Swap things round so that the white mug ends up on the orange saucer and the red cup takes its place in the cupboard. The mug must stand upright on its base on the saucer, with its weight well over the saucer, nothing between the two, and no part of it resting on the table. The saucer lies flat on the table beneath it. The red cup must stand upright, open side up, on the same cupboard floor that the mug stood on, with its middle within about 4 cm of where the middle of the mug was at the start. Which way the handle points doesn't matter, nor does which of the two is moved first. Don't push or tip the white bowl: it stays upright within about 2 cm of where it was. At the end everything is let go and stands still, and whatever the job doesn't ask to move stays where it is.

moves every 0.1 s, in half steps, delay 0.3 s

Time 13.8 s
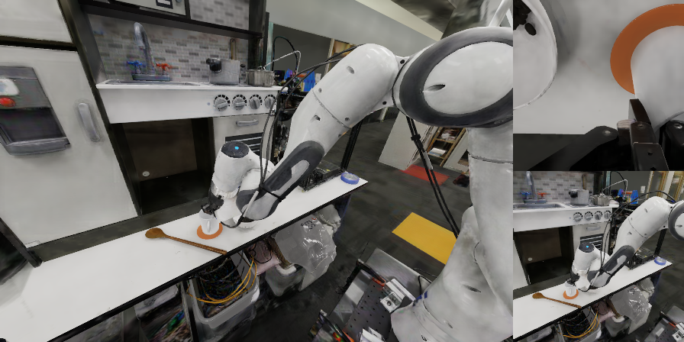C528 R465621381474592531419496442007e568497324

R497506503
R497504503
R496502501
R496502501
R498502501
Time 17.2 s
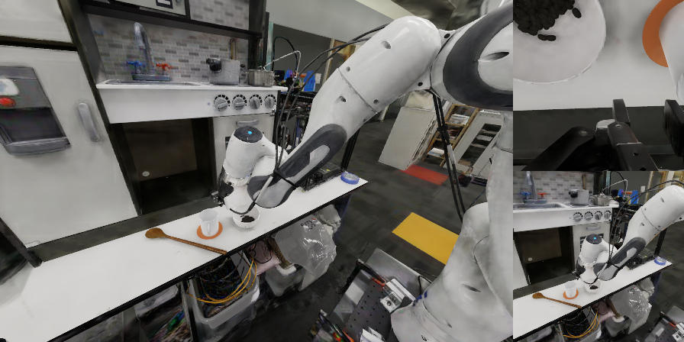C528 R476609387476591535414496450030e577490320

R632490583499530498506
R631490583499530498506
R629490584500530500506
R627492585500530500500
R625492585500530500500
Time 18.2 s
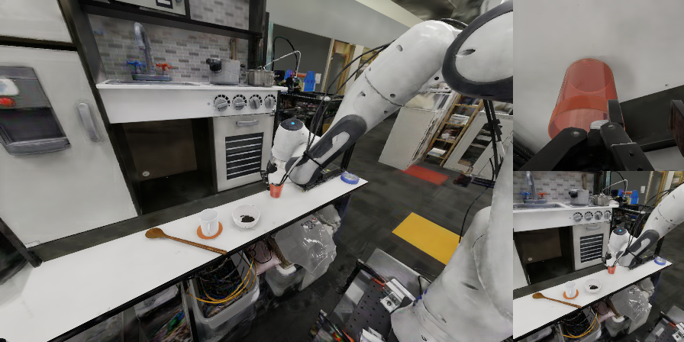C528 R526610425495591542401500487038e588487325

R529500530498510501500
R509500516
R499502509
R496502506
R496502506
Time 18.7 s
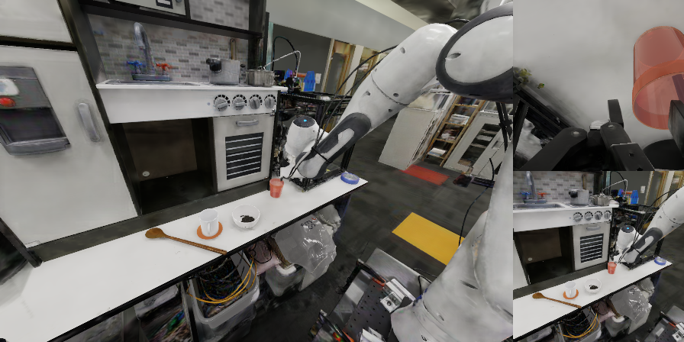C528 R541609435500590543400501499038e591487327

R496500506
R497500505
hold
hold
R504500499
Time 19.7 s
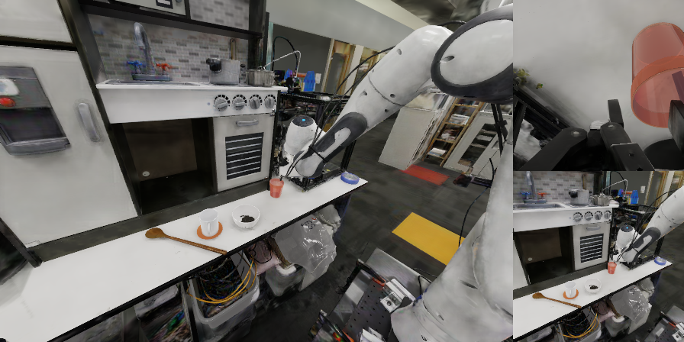C528 R540609436500591542400500500038e590487328

R500514506
R500530513
R500546519
R498554526
R494552527
R492538526
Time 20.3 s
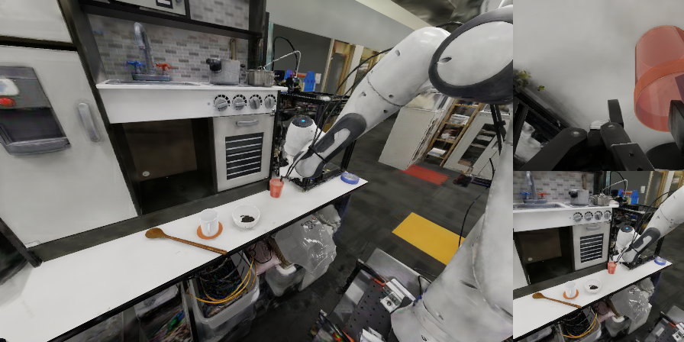C528 R541611436501591541400501500038e590488329

R491530524504500505500
R490524522504500505500
R492520520504500505500
R493520517504498505500
R493520517504498505500
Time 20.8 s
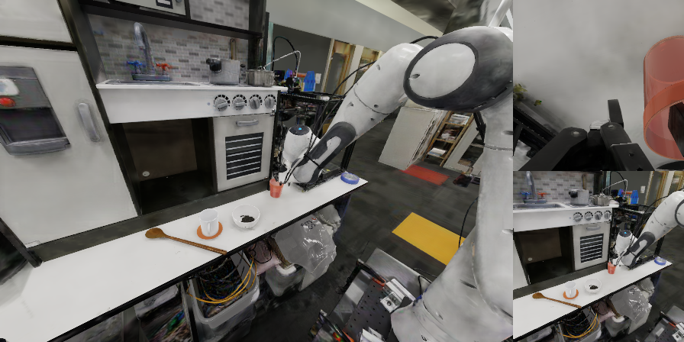C528 R541619439502592540400502500038e586492334

R492520515504498505500
R492520515504498505500
R492514513
R493508511
R492504509
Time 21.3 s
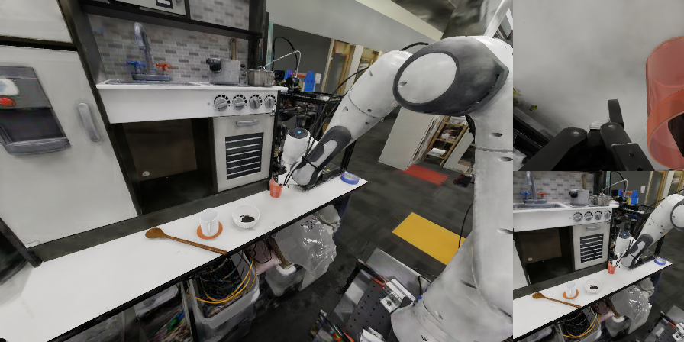C528 R541622441502591540400502500038e585494336

R492502507
R494500506
R494502506
R495502504
hold
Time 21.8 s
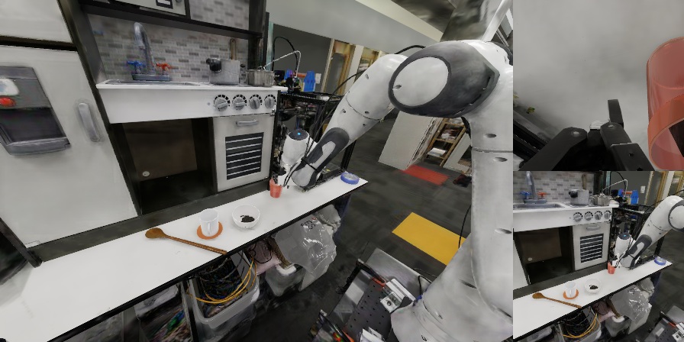C528 R541624442501591541400501500038e584495338

hold
hold
hold
hold
hold
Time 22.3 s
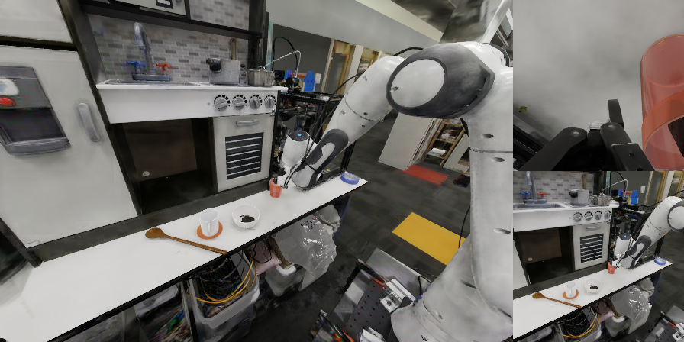C528 R540624442499591542400500499038e584496338

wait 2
R501500497499500498463
R501500497499500498463
R501500497499500498465
R501500497499500498475
R501500497499500498484
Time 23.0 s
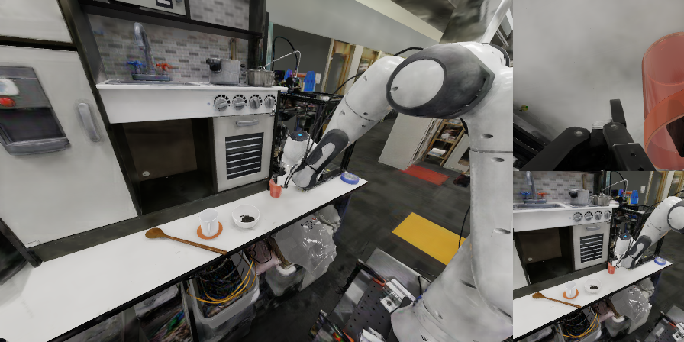C528 R540624442499591542400500499030e584496338

R501500497499502498492
R503500497499502498493
R503502497500502500493
R503502497
R503502497
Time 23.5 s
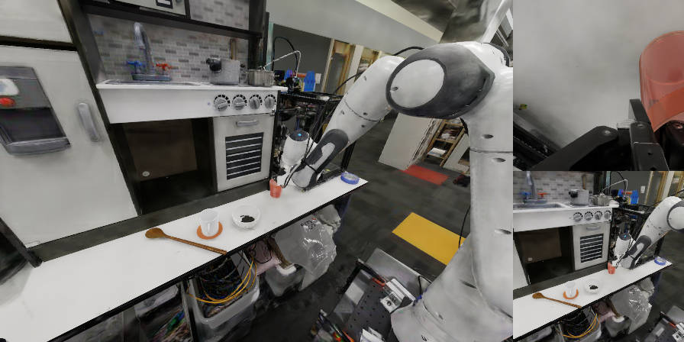C528 R540624443499591542400500499008e584496338

R503502497
R503502497
R495472485
R484442471
R475402456
R466370442
R464356436
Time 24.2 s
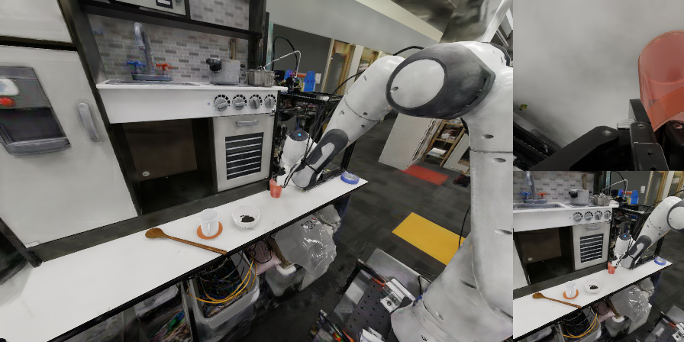C528 R539623442500591542400500500007e584495337

R465356433
R479398448
R491440465
R498476480
R499496490
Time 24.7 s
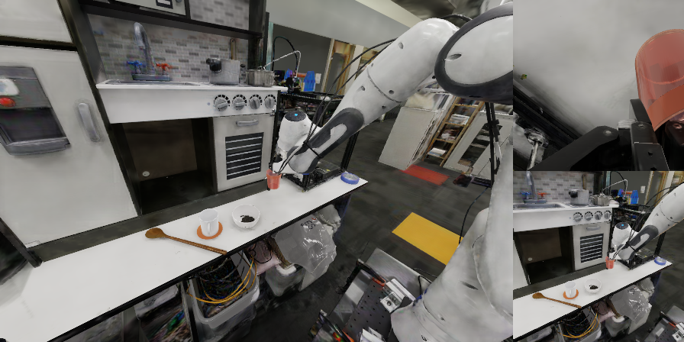C528 R533603434501590543400501500007e589487326

R496498495
R495494497
R493492498
R494492500
R496492501
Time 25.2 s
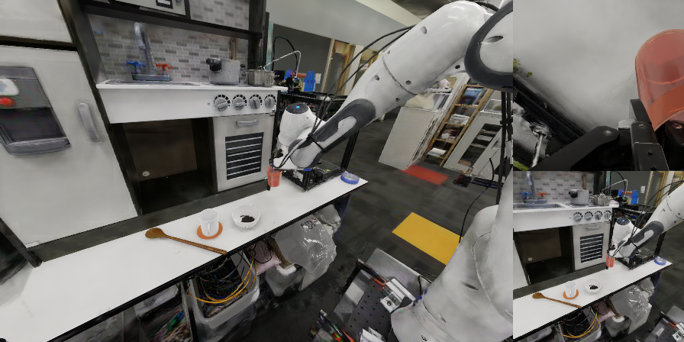C528 R533599431501591542400501500007e593484322

R499494503
R501496504
hold
hold
hold
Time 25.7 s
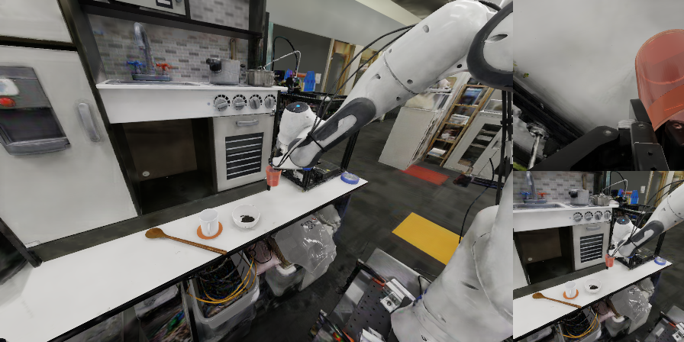C528 R532598431500591542400500500007e593484321

hold
hold
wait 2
R474500485
R450500468500498500493
R450500468
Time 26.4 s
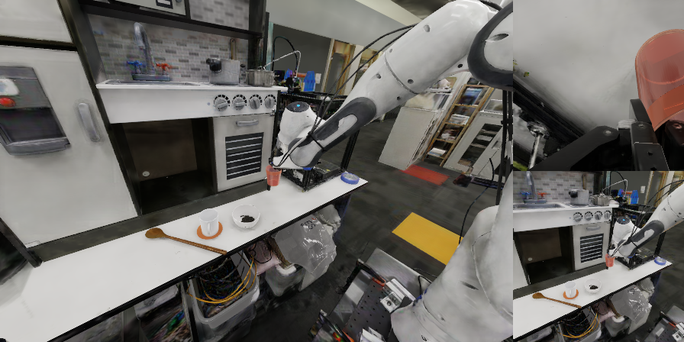C528 R532598431500591542400500500007e593484321

R438498459
R433496457500502500493
R426496453
R421494450
R421496450502504499493
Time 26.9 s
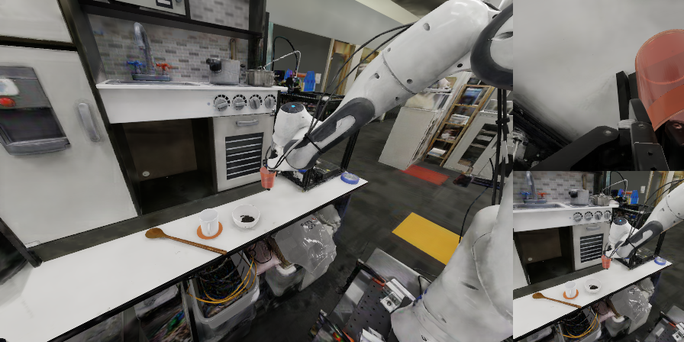C528 R524598425497591542400499497007e592484320

R422496454
R423500458503502497493
R422500460
R420502461503504497493
R416504462
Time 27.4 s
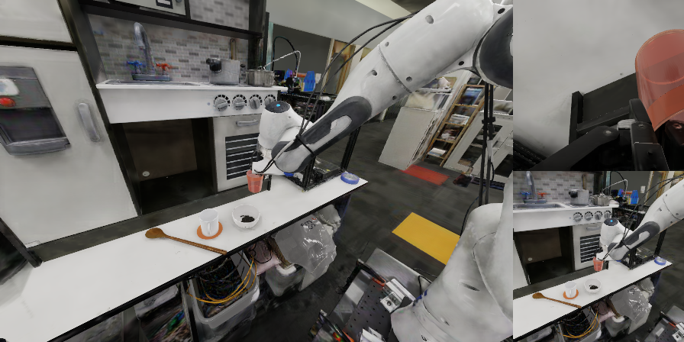C528 R509597414495591540400496495007e589484318

R415506460504504499493
R416506462
R416506462
R416504462503504497493
R414504463
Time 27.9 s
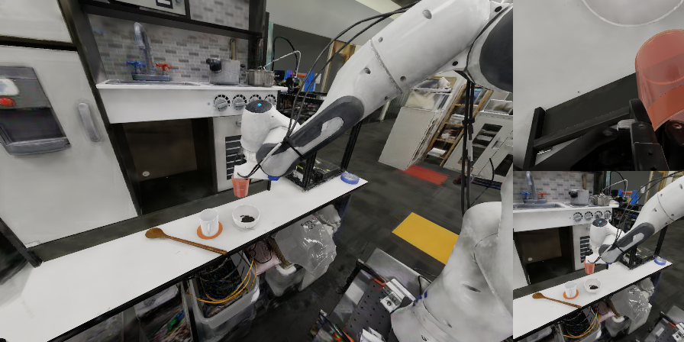C528 R494596404493591540400495493007e585485316

R412504464504504499493
R412506462
R412508462504504499493
R411508460
R411508460
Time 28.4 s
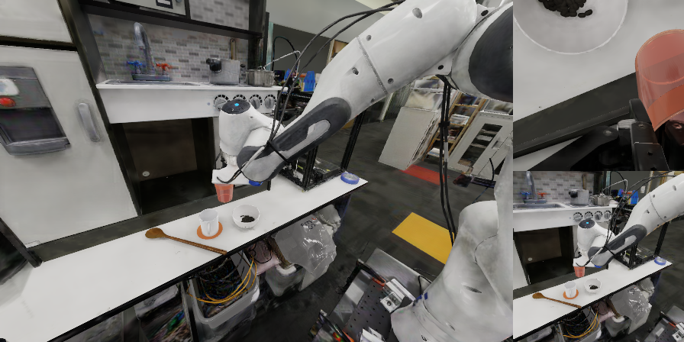C528 R479595394492592539401494492007e579488316

R411506460504504499493
R405508468
R401510476504504499493
R402512484504504499493
R402516509
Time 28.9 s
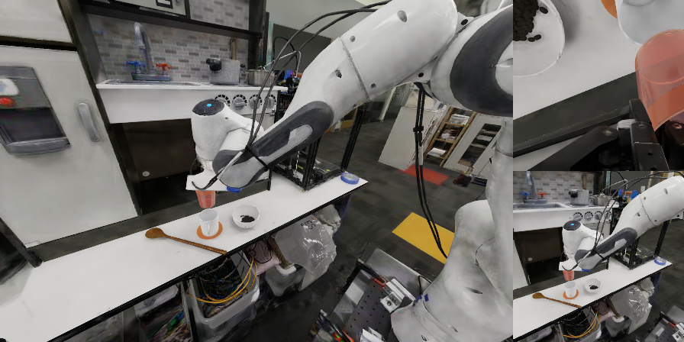C528 R464595384490591539401494490007e572492315

R403520532502506499493
R418522540502506499493
R429524559501506497493
R436526574
R445522575
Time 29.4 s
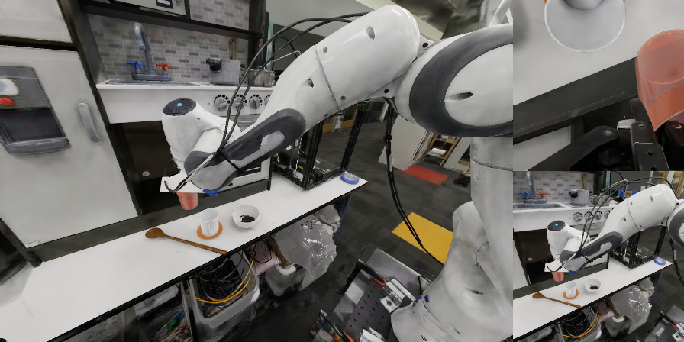C528 R448595382489591540401493489007e563499317

R450522578
R454522570
R456522559
R462520544
R468526531
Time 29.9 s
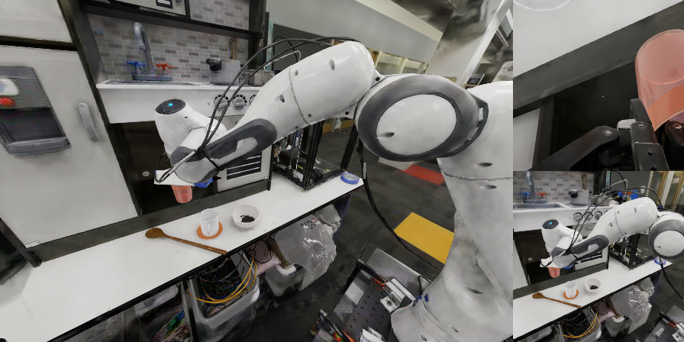C528 R440597394489591540401493491007e555509323

R475530521
R480534515
R483532512
R487532511
R489530510
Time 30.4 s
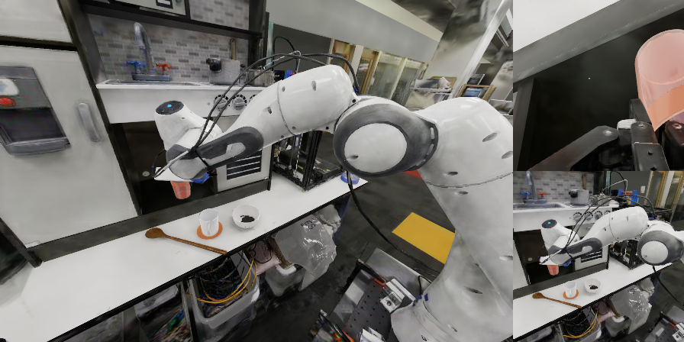C528 R435599402489591540401492491007e550518327

R490528509
R490526509
R491520505
R492516502
R496514499
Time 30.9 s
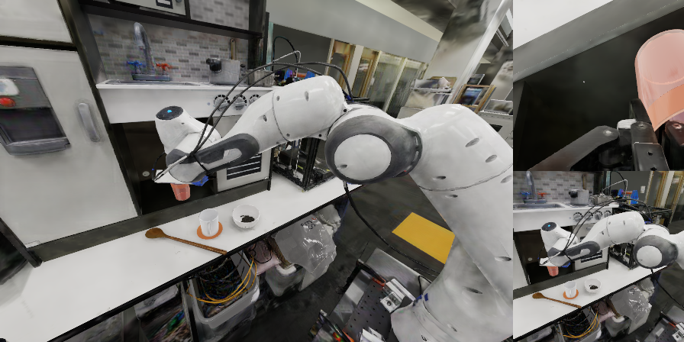C528 R434602404489591540401492491007e548522328

R497512499
R497512499
R497512497
R495508497
R497504497
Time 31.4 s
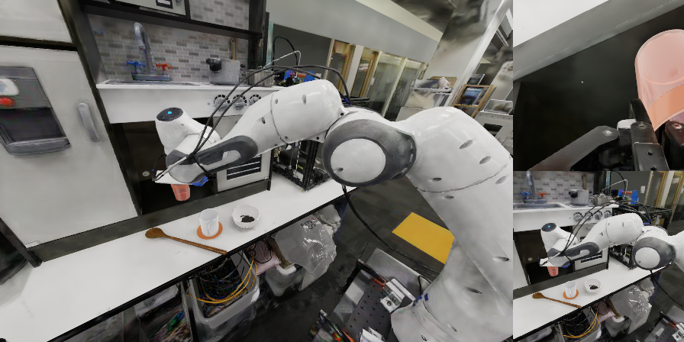C528 R434603405490591540401493491007e548523329

hold
hold
hold
hold
hold
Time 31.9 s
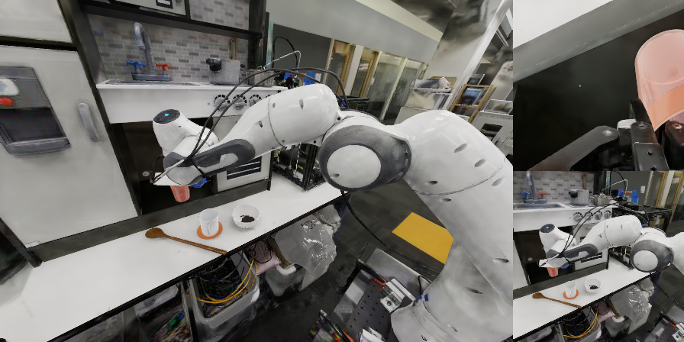C528 R433604404491591541401494491007e547525329

R503502501500500500523
R503502501500500500523
R502502499500500500523
R502500499500500500513
hold
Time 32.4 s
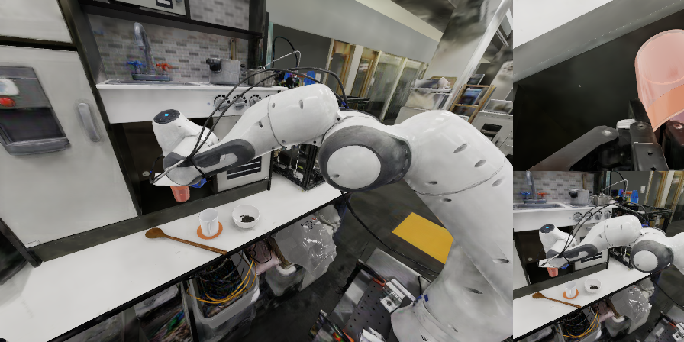C528 R433605404491591541401494491012e547525328

hold
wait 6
R503472489
R505448477
R515430451500500500520
R528424425499500498520
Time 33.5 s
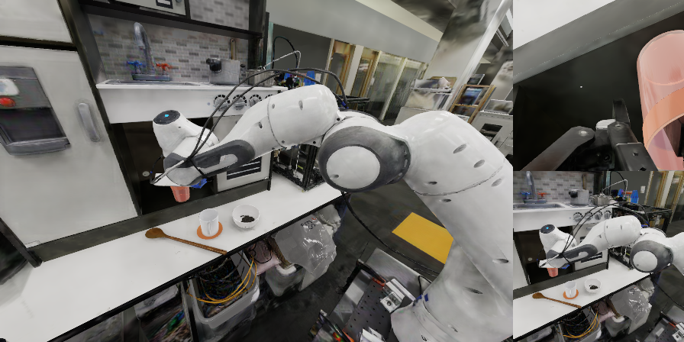C528 R433605404491591541401494491031e547524328

R535442421499502498540
R540462428499504496540
R541480445499504496536
R537492460499504496528
R533496472501504497519
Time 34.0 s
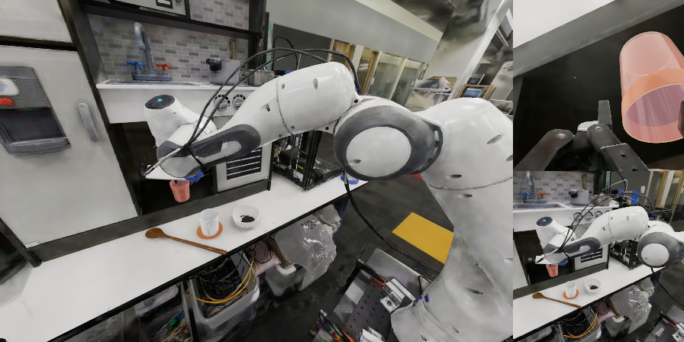C528 R433593396489591541401492489055e550517324

R526496477502502499510
R520494479
R515492480
R513490481
R510492486
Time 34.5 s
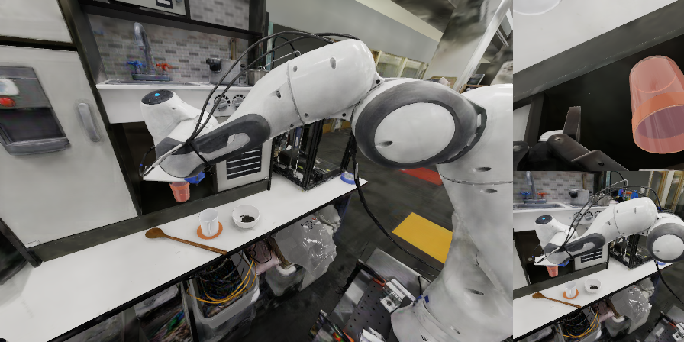C528 R437591389491592539401494490088e553510320

R506494492
R504496499
R503496501
R501498502
R499496504
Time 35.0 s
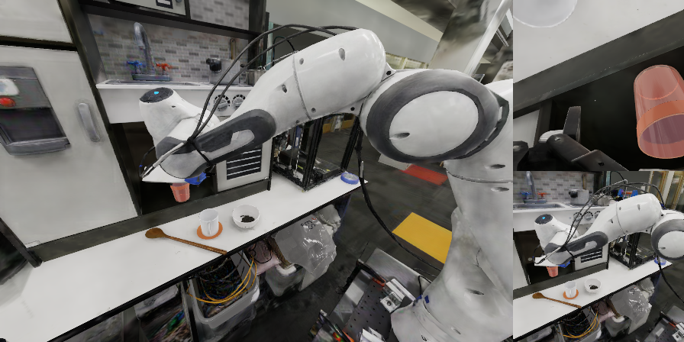C528 R439590385491592539401495490088e555507319

hold
hold
hold
hold
hold
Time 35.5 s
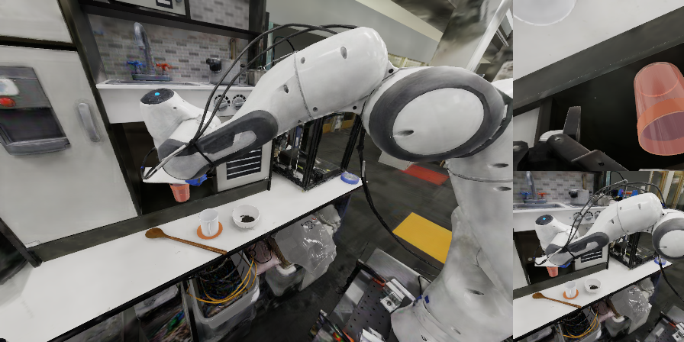C528 R439590386491591540401494491088e555506319

hold
hold
hold
hold
hold
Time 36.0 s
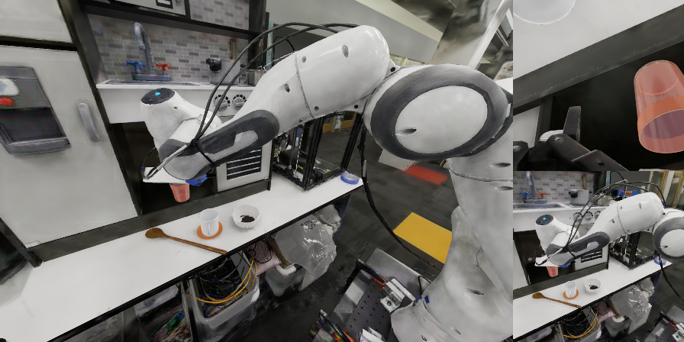C528 R439590386490591541401494491088e556506319

hold
hold
hold
hold
hold
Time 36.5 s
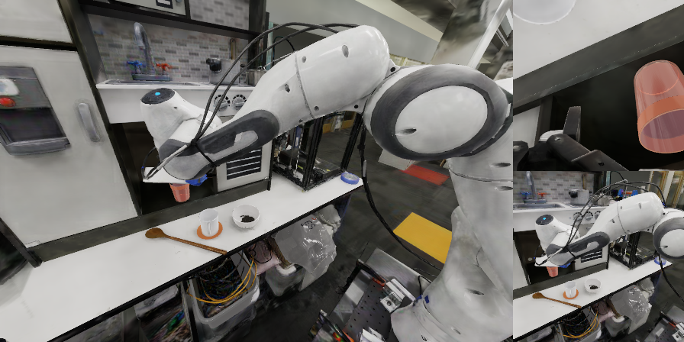C528 R439590386490591541401494491088e556506319

hold
hold
hold
hold
hold
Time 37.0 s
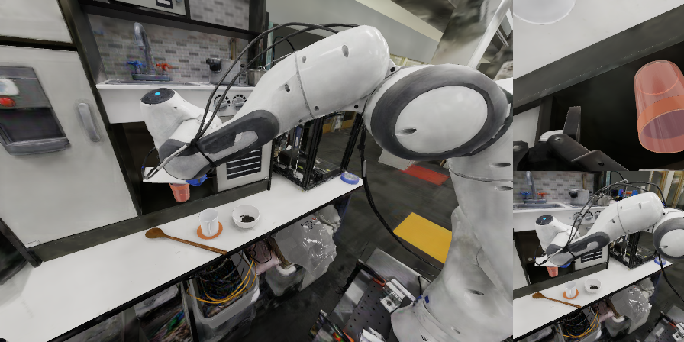C528 R439590386490591541401494491088e556506319

done
